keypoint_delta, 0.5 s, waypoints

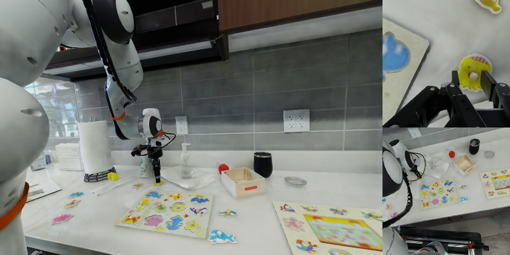R -187 325 735, 1 100 -4, -23 4 97, 30. Camera 352, -1 11 99, 100 7 0

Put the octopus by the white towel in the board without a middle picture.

R501507503497502508494498508
